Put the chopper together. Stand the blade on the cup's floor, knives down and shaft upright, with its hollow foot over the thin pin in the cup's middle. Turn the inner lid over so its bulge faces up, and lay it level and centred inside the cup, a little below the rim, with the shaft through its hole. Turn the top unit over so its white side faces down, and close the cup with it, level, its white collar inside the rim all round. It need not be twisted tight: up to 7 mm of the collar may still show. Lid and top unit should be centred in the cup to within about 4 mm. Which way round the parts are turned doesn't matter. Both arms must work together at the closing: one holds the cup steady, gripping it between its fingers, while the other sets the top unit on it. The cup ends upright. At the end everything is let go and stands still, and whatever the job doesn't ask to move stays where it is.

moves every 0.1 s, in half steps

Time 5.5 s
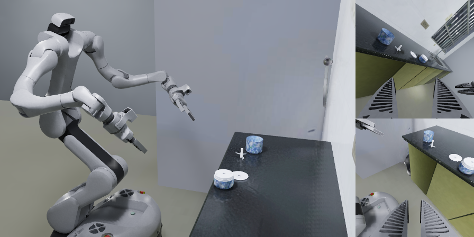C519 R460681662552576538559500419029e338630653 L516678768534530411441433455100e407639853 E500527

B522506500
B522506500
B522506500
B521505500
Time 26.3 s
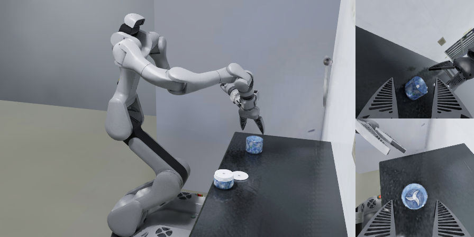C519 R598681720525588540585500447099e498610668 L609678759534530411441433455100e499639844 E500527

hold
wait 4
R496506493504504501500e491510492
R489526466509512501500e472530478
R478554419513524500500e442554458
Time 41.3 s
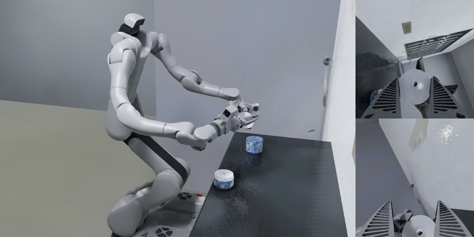C519 R584635681571482568567546441107e448643661 L582656684496495400469405506079e525630816 E500527

L513610548576524409500e550428551
L541614583578524404500e544424559
L568612615576526402500e536422560
L584588631569526409500e529422558
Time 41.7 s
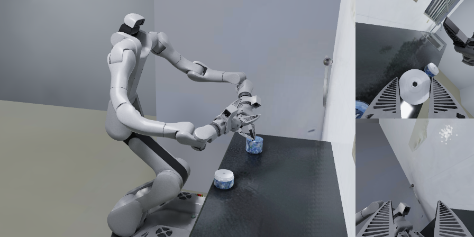C519 R584635681571482568567546441107e448643661 L588681701493552415417450476079e533616826 E500527

L586560632560524420500e520428555
L583536621550520434500e511440549
L566516594537516450500e507454536
L541504556522512470500e503470522
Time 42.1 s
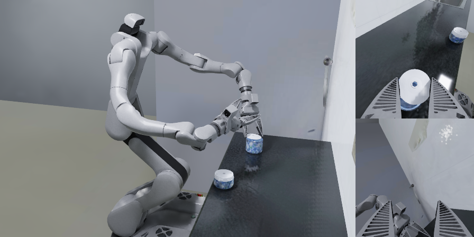C519 R584635681571482568567546441107e448643661 L601690722510576436402495480079e535606834 E500527

L521498525508506487500e501486510
L508496506
hold
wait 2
R497516497494500506500e494498494
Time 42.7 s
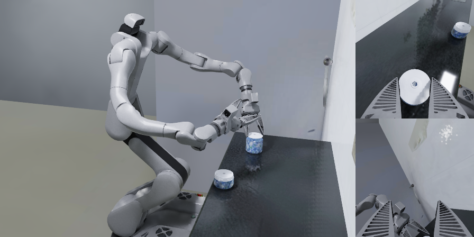C519 R584636682571483568567546441107e448643660 L603689723511577437402499481079e536604835 E500527

R489560487481502519500e476490478
R473618467462504537500e457478457
R449666439444508554500e440466444
R422690401429512560500e431452436
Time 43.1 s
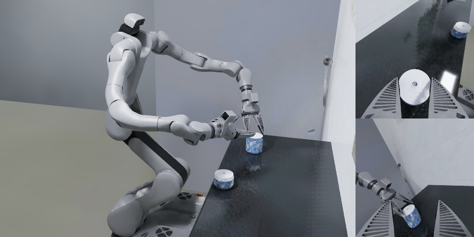C519 R579661673574523563551542425107e440638653 L603689723511577437402500482079e536604835 E500527

R394692364421514561500e431442434
R376662334418514558500e438434438
R376618328422514550500e450434449
R397570348434510538500e464444461
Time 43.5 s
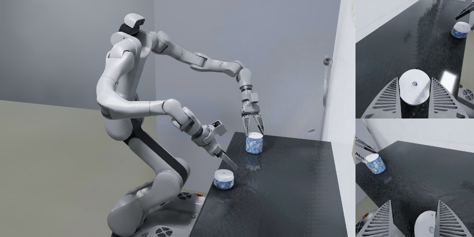C519 R557690643560574529533510406107e429627642 L603689723512577437402500481079e536604835 E500527

R430534400459506524500e479464475
R469510455482504510500e491484490
R491502484
R498500494
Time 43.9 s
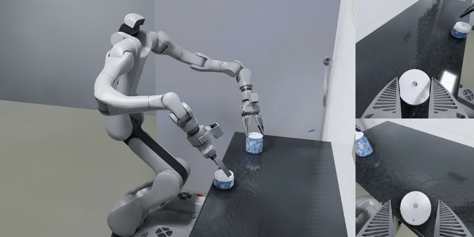C519 R551693635555581518531500405107e427623640 L603689724512577437402500481079e536604835 E500527

R498498494
R498498494
R500498494
hold
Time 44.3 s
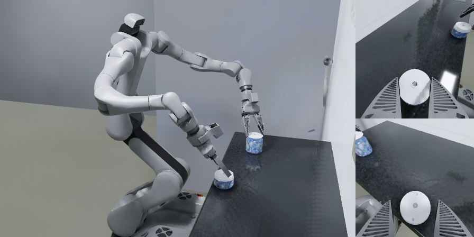C519 R551693634555582517530500405107e427623640 L603689724512577437402500481079e536604835 E500527

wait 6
L500504500
L500508500
L500512500
L499510498
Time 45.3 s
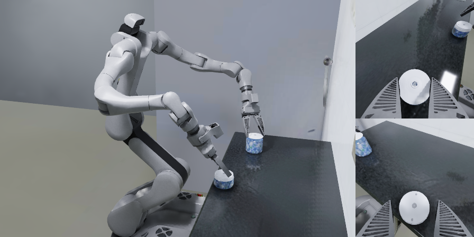C519 R551692634555582517530500405107e427623640 L603690724512577437402500481079e536605835 E500527

L499510498
L497512499
L497510499
L497508499
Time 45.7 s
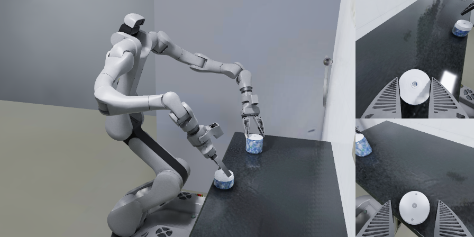C519 R551692634555582517530500405107e427623640 L603692724511577437402500482079e535605834 E500527

L499504498
hold
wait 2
L500502500500498500515
L500500500500500500515
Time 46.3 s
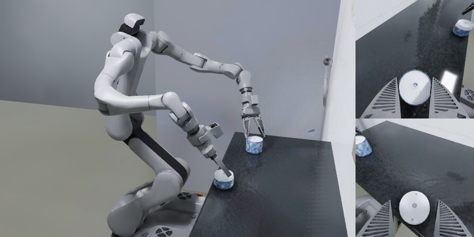C519 R551692634555582517530500405107e427623640 L603692724512577437402500481086e535605834 E500527

R500512500 L497488499500500500537
R500520500 L499478498500500500529
R503518501501498497500 L502474499500500500517
R504512499 L500480500
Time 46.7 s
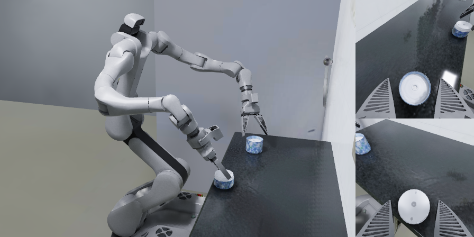C519 R551695633555581518530500405107e426624640 L603689724512577437402500481118e536604835 E500527

R501514502 L500484500
R501512504 L500486500
R501512504 L500484500
R503510501 L499484498
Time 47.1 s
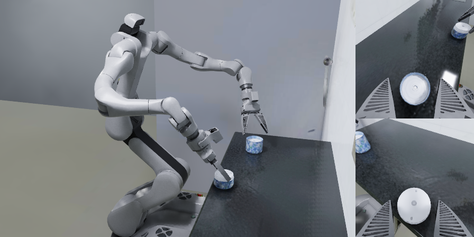C519 R551698633555581518531500405107e426625641 L603687724512577437402500481118e536603835 E500527

R503510501 L499486498
R503510501 L497486499
R503504501 L497490499
L500494500
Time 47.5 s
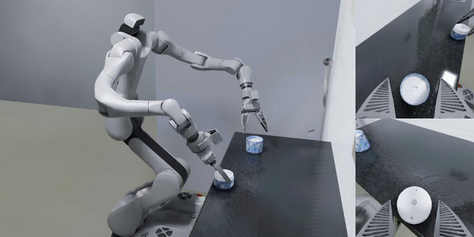C519 R551699634555581518531500405107e426625641 L603686723512577437402500482118e536603835 E500527

R504500501500500500494
R504498501500500500494
R504498499499502498488
R502500499500502500488
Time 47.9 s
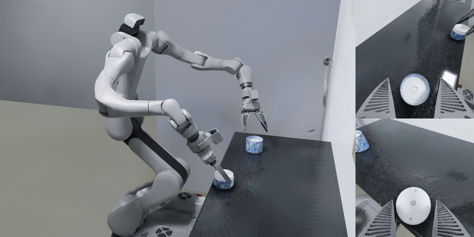C519 R551699633555581517530500405093e426625641 L603685723512577437402500482118e536603835 E500527

R499502504502500499488
R501500504502500499488
R501498502502500499488
R502498499500500500488
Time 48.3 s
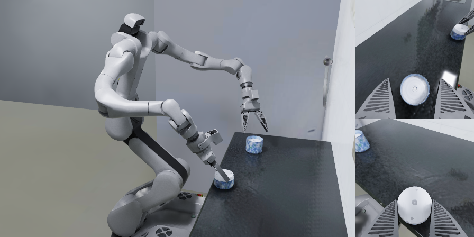C519 R551699634555581518530501405081e426626641 L603685723512577437402500481118e536603835 E500527

R502498499500500500494
R500500500500500500494
R498502501500500500494
R498502501500500500504
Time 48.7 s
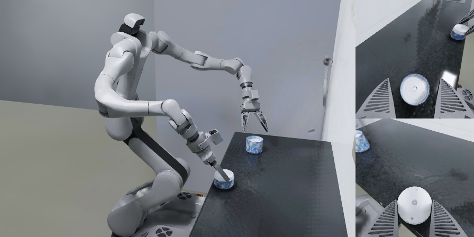C519 R551699634555581518530501405081e426626641 L603685723512577437402500481118e536603835 E500527

hold
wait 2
L492500488496498506500e499508496
L469494455482492523500e497526484
L436486411464488545500e492552467
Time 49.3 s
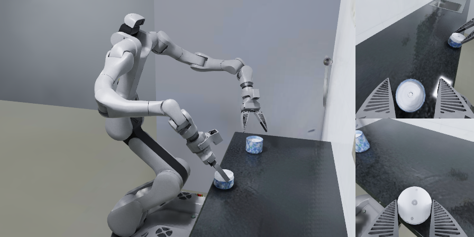C519 R551700634555581518530501405081e426626641 L600682718507571430403488478118e535606833 E500527

L412474381446484568500e483574453
L402456370434482582500e472590444
L407438381428478590500e458598442
L425430404424478591500e449596445
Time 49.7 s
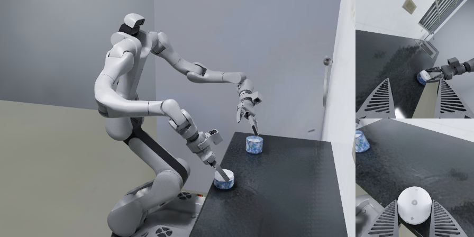C519 R551699634555581518530501405081e426626641 L586668695490528405430430487118e530621824 E500527

L451440438430478583500e446586450
L474456466444480568500e449568460
L484480484465488543500e466542473
L489500491485496519500e485518486
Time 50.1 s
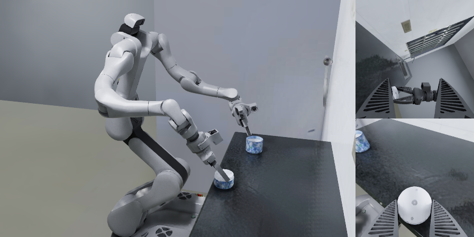C519 R551699634556581518530501405081e426626641 L581659689497492400463407509118e522633818 E500527

L497504497
hold
hold
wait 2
R502476499
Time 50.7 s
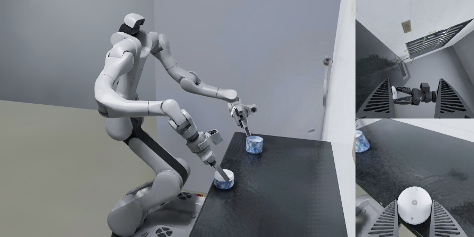C519 R551699634556581518530501405081e426625641 L581660689498491400465407510118e522633817 E500527

R503452501
R503448510513502496500
R505452522525504492500
R506472525532506490500
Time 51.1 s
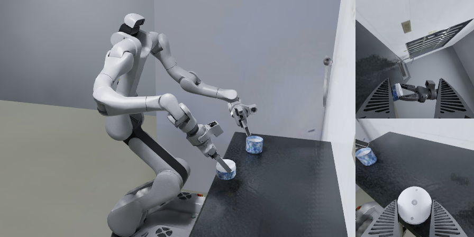C519 R553688636560576526529510405081e426624641 L581659689498491400465407510118e522633817 E500527

R508484533536508487500
R508488533536508487500
R507488536538506488500
R510484532538506488500
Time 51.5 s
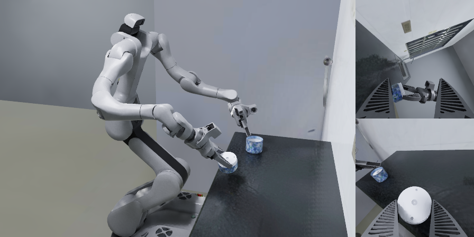C519 R555683642568561540526531408081e424629645 L581660689498491400464407509118e522633817 E500527

R514482529536508487500
R514482531536508487500
R511484534537508486500
R512482532537508486500
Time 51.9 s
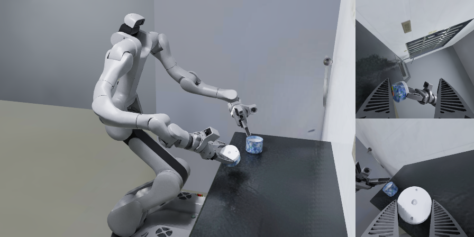C519 R558679648576543549526550417081e425635650 L581660689498491400464407509118e522633817 E500527

R512482532537508486500
R514480531537508484500
R514478531537506484500
R512480532537506486500
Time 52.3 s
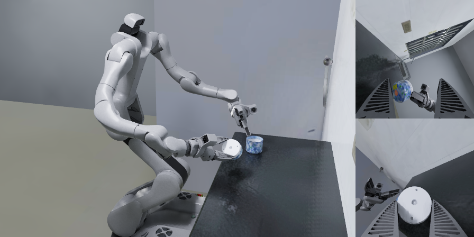C519 R561674653582522553528566430081e426642657 L581660689498491400464407509118e522633817 E500527

R515478533537508486500
R515478535537508486500
R513480536537506486500
R513480534535506485500
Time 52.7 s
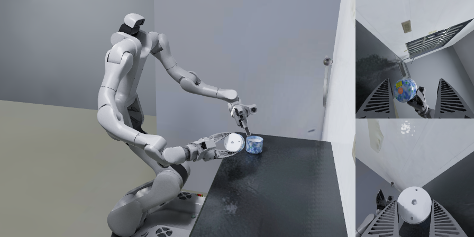C519 R563670659586500551532579447081e429647665 L581660689498491400464407509118e522633817 E500527

R515478535537506484500
R515476535537506484500
R515478535537506486500
R515476535537506486500
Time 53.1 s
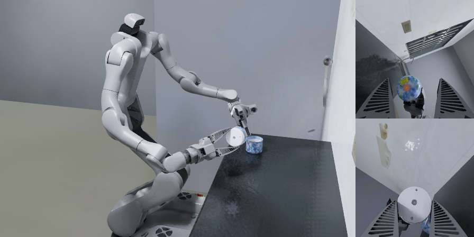C519 R566665664587479544538586466081e433652675 L581660689498491400464407509118e522633817 E500527

R515476535537506484500
R519476540533506485500
R522478543532506488500
R525482546520502491500
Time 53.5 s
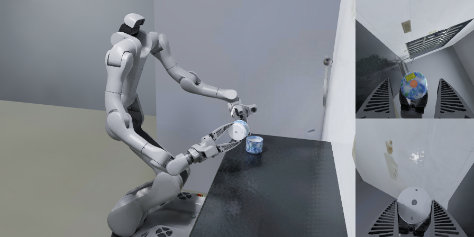C519 R569661671586463534544588483081e436654685 L581660689498491400464407509118e522633817 E500527

R526490542507500496500
R524492534
R519492532
R512494524
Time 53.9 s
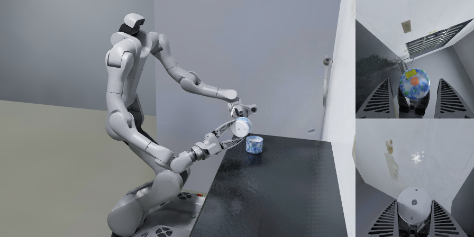C519 R573660676586462533545588484081e438655688 L581660689498491400464407509118e522633817 E500527

R509496520
R509498520e496500499
R509498520e497500499
R506500511
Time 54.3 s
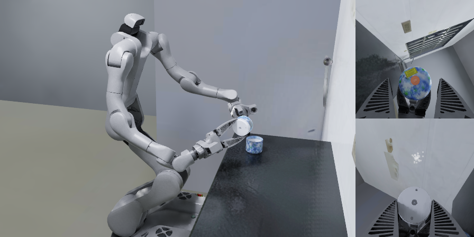C519 R574660678586461533545588484081e438655689 L581660689498491400464407509118e522633817 E500527

R506498513
R507498517
R507496517
R506498513
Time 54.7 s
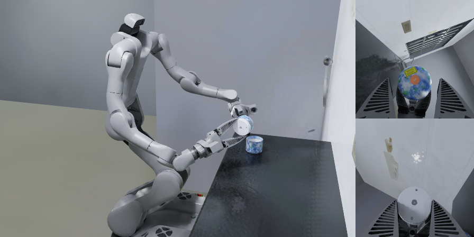C519 R575659680586462533545588484081e438655690 L581660689498491400464407509118e522633817 E500527

R504498511
R503498510
R502500508
R501500508
R501500508
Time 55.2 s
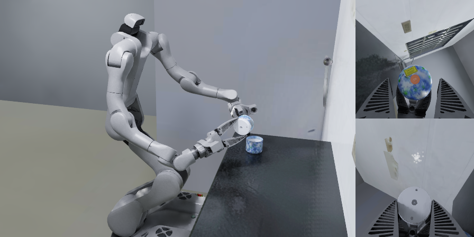C519 R576659680586462533545588484081e438655690 L581660689498491400464407509118e522633817 E500527

R500500506
hold
hold
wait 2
L500500500500500500494
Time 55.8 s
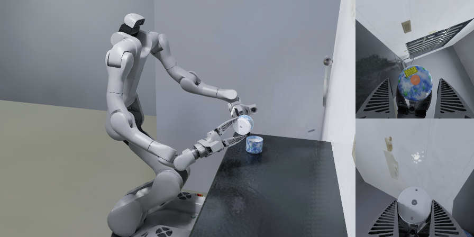C519 R576659681586461534546588484081e438655690 L581660689498491400464407509118e522633817 E500527

L500500500500500500494
L500500500500500500488
L500500500500500500488
L500500500500500500488
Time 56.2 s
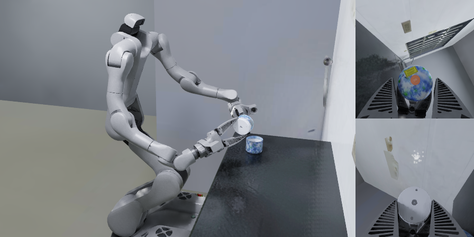C519 R576659681586461534546588484081e438655690 L581660689498491400464407509100e522633817 E500527

L500500500500500500488
L500500500500500500488
L500500500500500500488
L500500500500500500488
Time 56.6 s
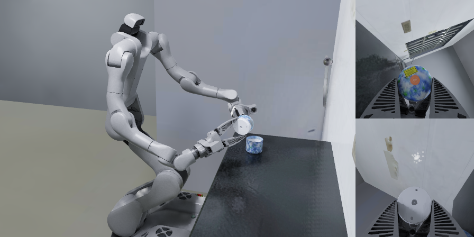C519 R576659681586461534546588484081e438655690 L581659689498491400464407510084e522633817 E500527

L500500500502500499488
L500500500502500499494
L500502500500500500494
L500502500500500500494
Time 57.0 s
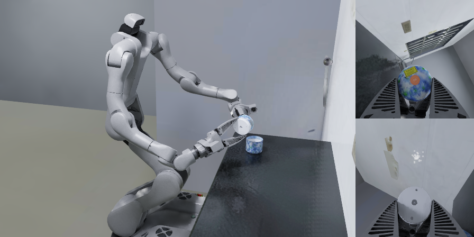C519 R576659681586461534546588484081e438655690 L581659689498491400464407509084e522633817 E500527

L499502498500500500504
hold
hold
R499498498503500501538
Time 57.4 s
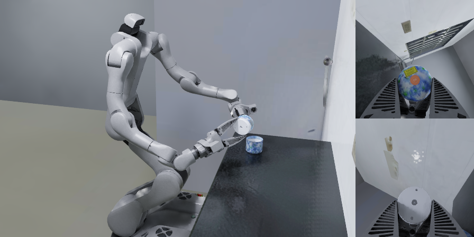C519 R576659681586461534546588484087e438655690 L581660689498491400464407509084e522633817 E500527

R499498498503500501538
R493496490500500500525
R486490477
R478478465
